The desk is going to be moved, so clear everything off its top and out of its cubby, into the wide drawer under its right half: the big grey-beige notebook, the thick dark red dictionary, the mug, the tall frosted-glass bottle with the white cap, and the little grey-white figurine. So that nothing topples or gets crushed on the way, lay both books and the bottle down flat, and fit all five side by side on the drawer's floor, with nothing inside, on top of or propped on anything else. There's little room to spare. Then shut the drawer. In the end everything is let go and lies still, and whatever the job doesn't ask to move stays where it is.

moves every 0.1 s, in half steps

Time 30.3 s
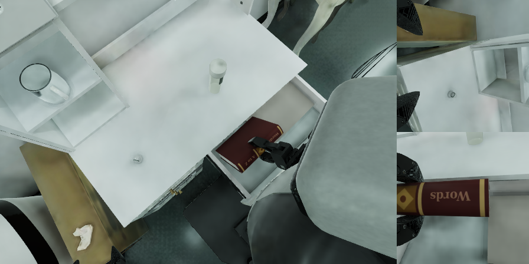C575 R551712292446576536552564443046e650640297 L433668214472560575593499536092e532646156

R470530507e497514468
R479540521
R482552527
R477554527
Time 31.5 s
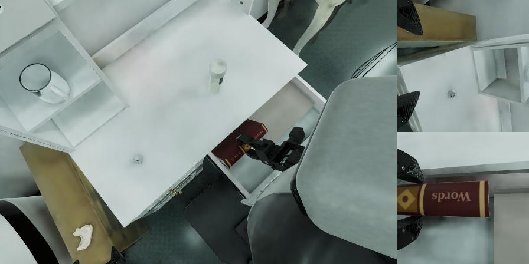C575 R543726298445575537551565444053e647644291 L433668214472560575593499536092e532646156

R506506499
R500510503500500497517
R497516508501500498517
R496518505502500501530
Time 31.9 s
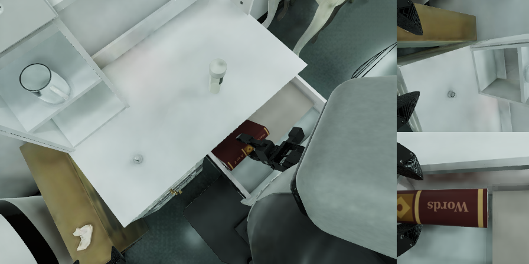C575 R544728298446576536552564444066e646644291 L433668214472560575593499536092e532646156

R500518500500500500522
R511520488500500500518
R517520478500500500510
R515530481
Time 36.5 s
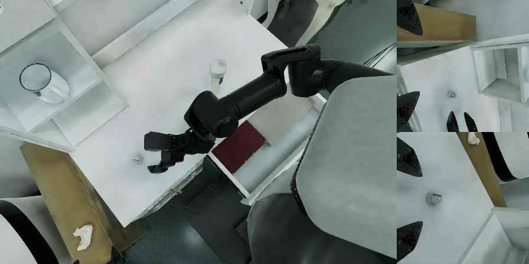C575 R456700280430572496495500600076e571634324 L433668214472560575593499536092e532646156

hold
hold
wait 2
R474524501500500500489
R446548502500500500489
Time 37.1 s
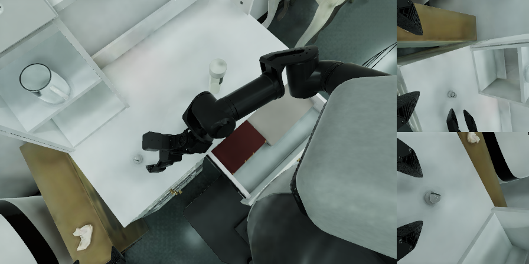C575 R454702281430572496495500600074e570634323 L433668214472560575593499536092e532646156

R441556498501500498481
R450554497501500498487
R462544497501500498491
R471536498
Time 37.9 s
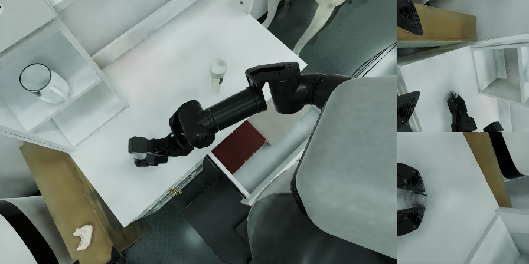C575 R441715281431572497495500600026e559635312 L433668214472560575593499536092e532646156

R499500494500500500475
R499500494499500502475
R500500497499500502475
R506486499
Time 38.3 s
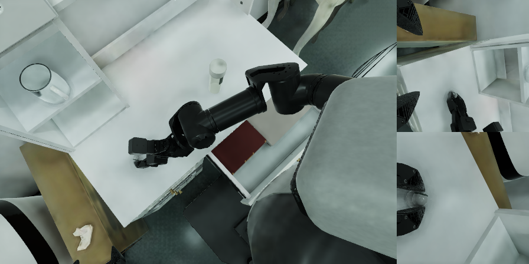C575 R441715280431572496495500600026e559635312 L433668214472560575593499536092e532646156

R509470502
R506460505
R506458505
R502474504
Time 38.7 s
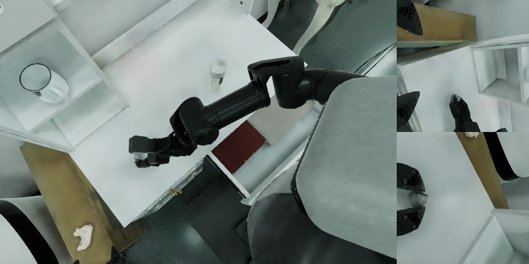C575 R443708280431572496495500600026e562634316 L433668214472560575593499536092e532646156

R498488503
R499498504
hold
R499498504
R499498504
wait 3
R555498494498486506490
R612498488494472511490
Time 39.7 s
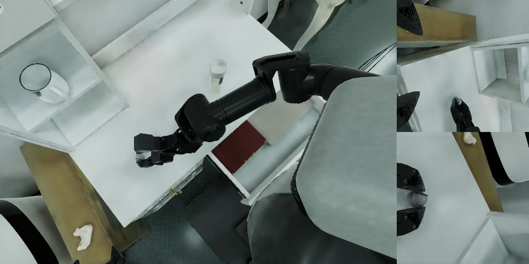C575 R446706279428569493491501600026e565634319 L433668214472560575593499536092e532646156

R646512490496468509490
R645508482496466512490
R643504478495466514490e636494543
R646508483494466511490e637490529
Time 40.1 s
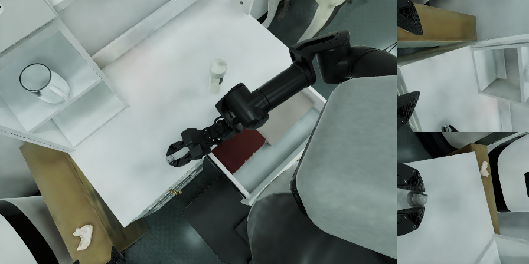C575 R478706277426561470464502593026e595632334 L433668214472560575593499536092e532646156

R645506485494466511490
R644506492496466512490
R646512500499464512490
R645514508503462512490
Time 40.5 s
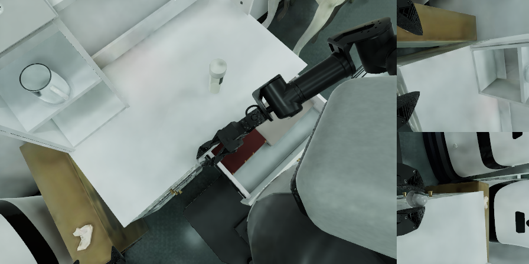C575 R506705276431551449440498580026e618625337 L433668214472560575593499536092e532646156

R643516521507460513490
R641518529509458514490e573474490
R636520546515456517490e557480488
R631522559517456518490
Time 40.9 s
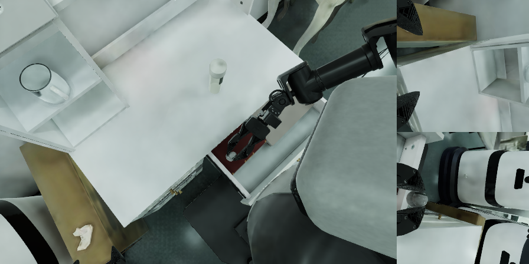C575 R531706280442547434420485559026e631620336 L433668214472560575593499536092e532646156

R626522566519454515490
R626524569522454511490
R622522568521454506490
R623524566521456499490
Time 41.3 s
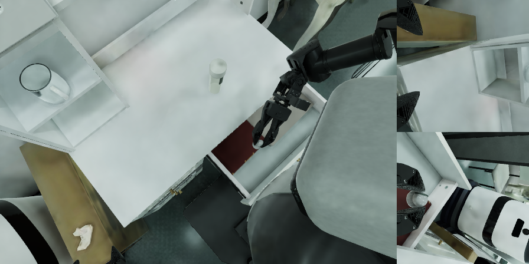C575 R558709292463552423407471524026e632617337 L433668214472560575593499536092e532646156

R624522559520458493490e506496499
R626520556518458489490e507498498
R626520549518460483490
R628522547519460479490
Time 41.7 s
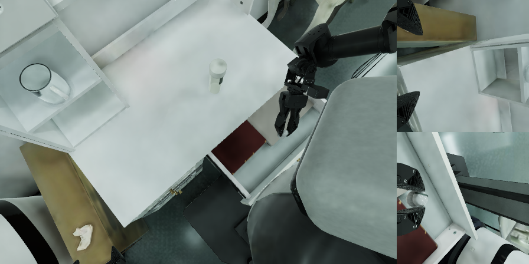C575 R588713304497565424403479486026e633615338 L433668214472560575593499536092e532646156

R629518545517460478490
R630520544518460476490
R613540536516466479490
R593556526512472484490
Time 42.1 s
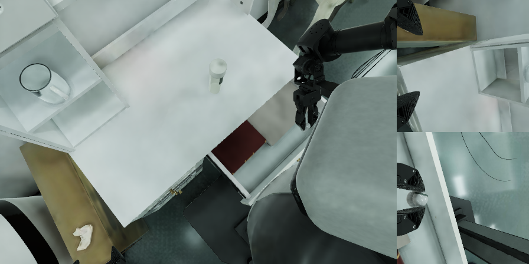C575 R613720312527572436409497458026e632615338 L433668214472560575593499536092e532646156

R552580504504486491490
R519592492
R508586486
R511576488
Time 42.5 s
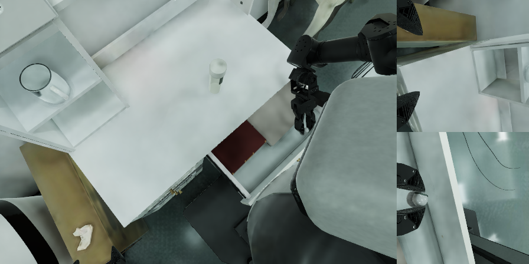C575 R618735312531572438411499455025e623625336 L433668214472560575593499536092e532646156

R510562490
R504552491
R504542495
R504536495
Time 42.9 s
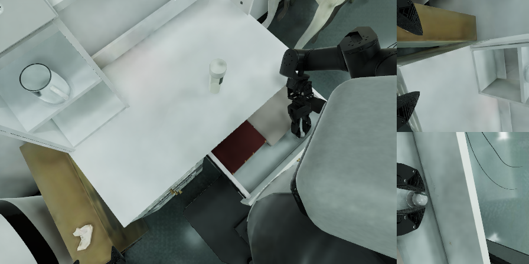C575 R619747310530572438410499456025e613634332 L433668214472560575593499536092e532646156

R505520496501498498514
R503506500501498498510
R503500500501500498508
R504500498
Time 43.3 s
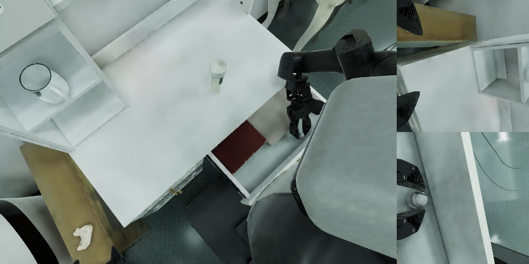C575 R619749310531572438411500455034e611635331 L433668214472560575593499536092e532646156

hold
R504502498
hold
hold
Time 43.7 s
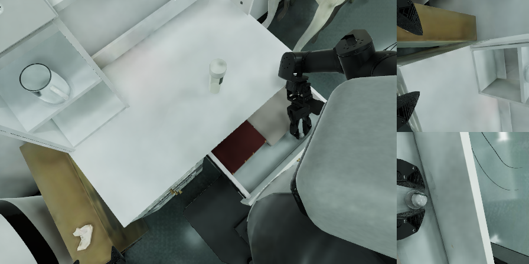C575 R619749310531572438411500455034e611635331 L433668214472560575593499536092e532646156

hold
hold
hold
R493466510 L494482528486516525500
R488434519 L490464556472534549500
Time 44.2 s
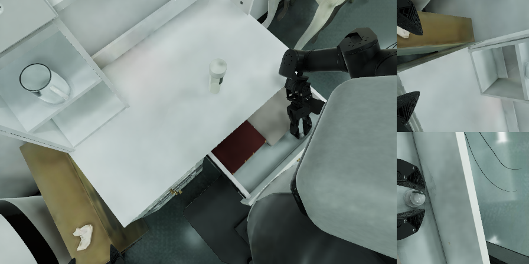C575 R619744311532572438411501454034e615632332 L431665217469561573595513529092e531645154

R485406523499510504500 L494458574469542557494
R475392516498520506500 L494460574468542556494e463456439
R456410524497542508500 L492460577467544553493e437450434
R435434529496560512500 L493462578464546553495
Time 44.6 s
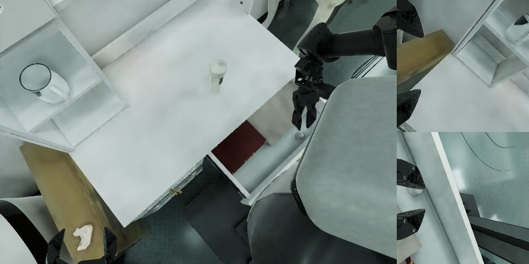C575 R609725315513571431403495477034e630620337 L428656231464564567584554493086e522637145

R432448536496566512500 L487462580464544553495
R435446536496566512500 L486460585464544551500
R434450530493566512508 L482458589462546549495
R434450527491564516508 L477456593460548550500
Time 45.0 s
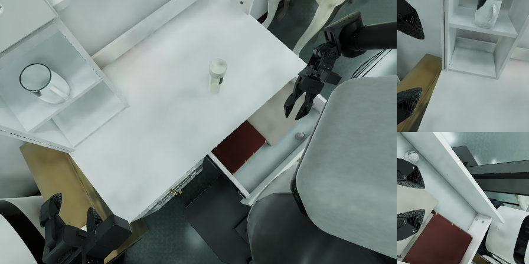C575 R593714322470567432405484527038e640612335 L424647248459567561550573454081e497627140

R432456526488562516519 L472458597458548548494
R432458526487562517516 L468458599458548548500
R432462523485562519528 L462458599458548546495
R432464523484562521521 L458458601458548546500
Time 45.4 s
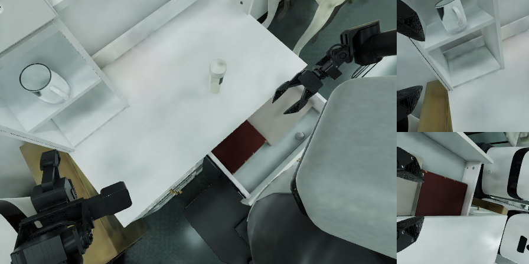C575 R576705329432554450431476569062e647607332 L417639269456570556504564423075e466603150

R428464525483562519527 L451456604455548546495
R428466528482562517518 L450458602453548545500
R426464531481562515517 L444456603452546544495
R422462533479562514510 L444458606452546539500
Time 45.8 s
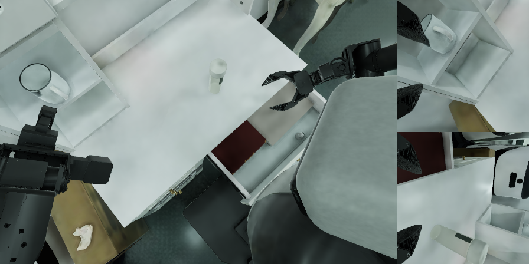C575 R560698338410539483474481595087e651605330 L408631290453574548460531414070e451564175

R420460539477562513506 L444454610454546540495
R420460539477560513500 L441454611455546539500
R417460543479562511500 L465472566475526523500
R413458542477562510500 L486488522494504508500
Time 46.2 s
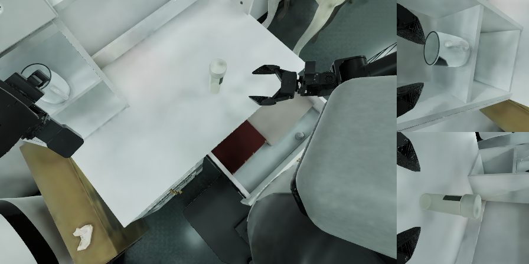C575 R544691349408533523523496597091e652604330 L399623307449574543436501423066e452548201

R442468516486532509500 L498504499
R477482497496506505500e503510492
R501498506e509504492
R502496501
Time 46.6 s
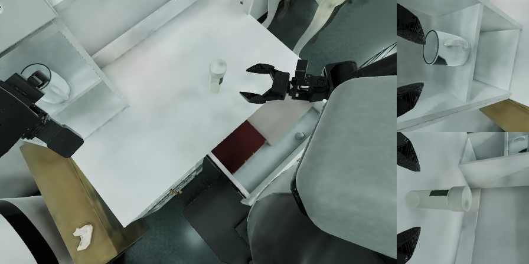C575 R538688349410532529531501595091e651606329 L399624307449574543436500423066e452548201

hold
hold
R500498503
hold
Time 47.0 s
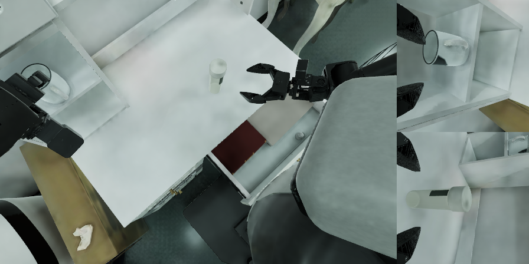C575 R539688349410531529531500595091e651606329 L399624307449574543436500423066e452548201

hold
hold
L481522515503500502480
L461542531505500504480
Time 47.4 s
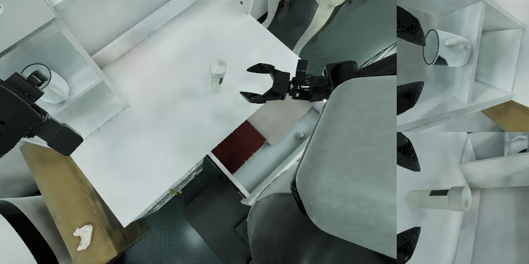C575 R539688349410531529531500595091e652606329 L397626309448573544436501423057e452549203

L461554531502498501476
L463550529502498501486
L471538525502500501492
L475532519
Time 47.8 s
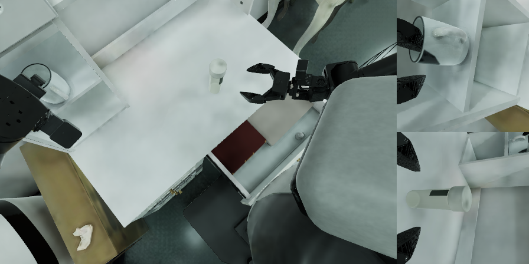C575 R539688349410532529531500595091e652606329 L390636314447573544437501422038e450554211

L487514513500500500461
L496504505500500500461
L500498503500502500472
L500500500500500500490
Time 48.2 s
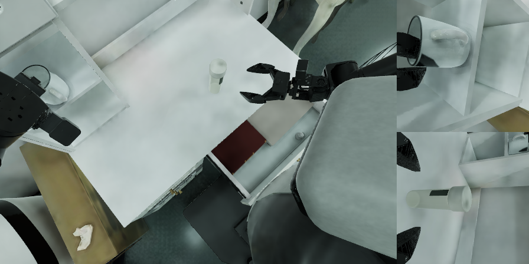C575 R539688349410532529531500595091e652606329 L389637315447573544437501423011e450555213

L500500500500500500490
L500500500500500500490
L504490498
L508478493
L509468492
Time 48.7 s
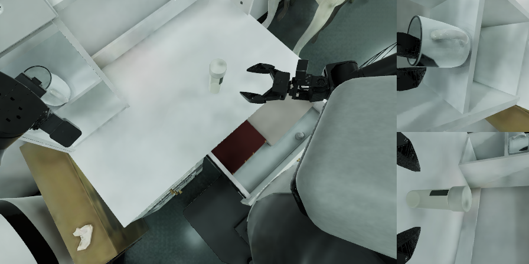C575 R539688349410532529531500595091e652606329 L390635314448573543436501423011e450554212

L506462495
L503474500
L500484503
L499492502
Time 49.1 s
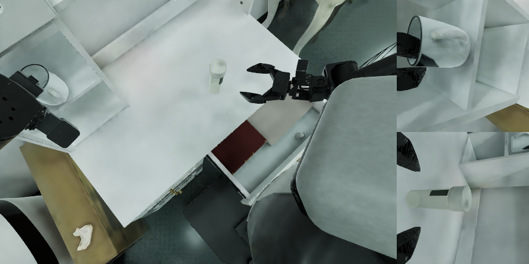C575 R539688349410532529531500595091e652606329 L391633313448573544437501423011e451553210

L498492503
L498490503
L498490503
L498492503
L499494502
hold
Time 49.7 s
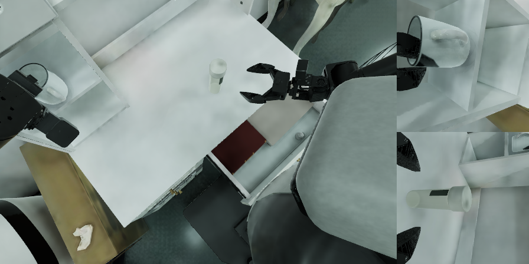C575 R539688349410532529531500595091e652606329 L391632314448573544437501423011e451553210

hold
hold
hold
L528500473
L554498446
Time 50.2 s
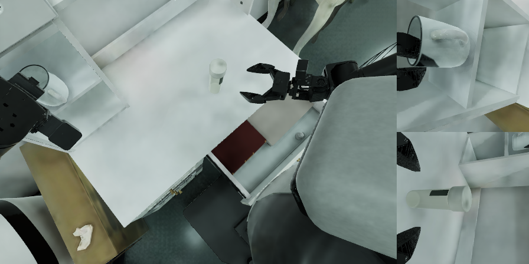C575 R539688349410532529531500595091e652606329 L392631312447572544437501422011e450552207

L573506437500506497490
L578508444500510497490
L596524457498524496490
L613538470496540495490
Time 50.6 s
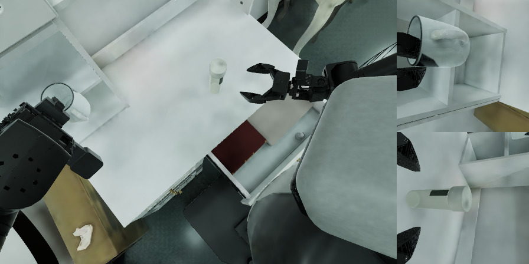C575 R539688349410532529531500595091e652606329 L411634300454574550427501431011e450554190

L621550479496548492490
L618552487494550491490
L617554489494550491490
L617554489496550492490
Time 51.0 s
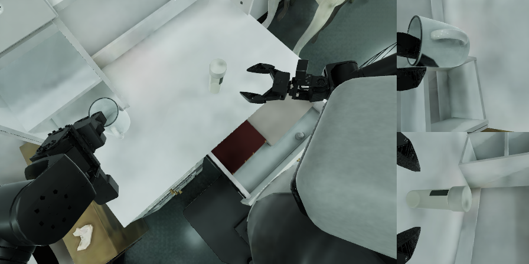C575 R539688349410532529531500595091e652606329 L436643298479577560407504462011e449558183

L618560487494548491490
L618564484494548491490
L617566486496546492490
L617568486494542491490
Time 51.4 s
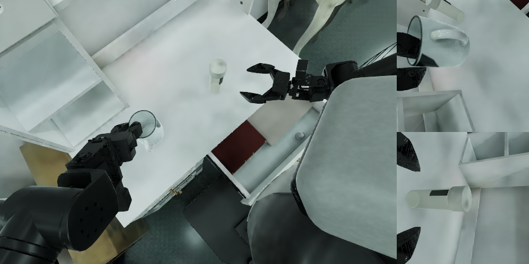C575 R539688349410532529531500595091e652606329 L456653297501578562401508492011e448561183

L618568487494542491490
L618566490497542490490
L617570489497540490490
L618572487497538490490
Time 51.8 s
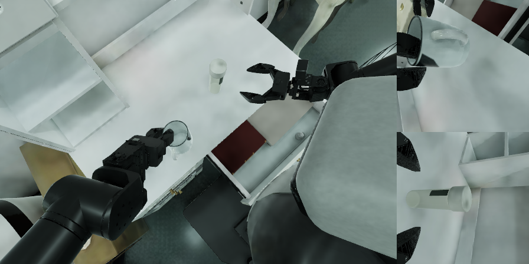C575 R539688349410532529531500595091e652606329 L479666296523578558403513521011e446564192

L618572487497538490490
L619572485497538490490
L618570484500540493490
L619568483502542494490
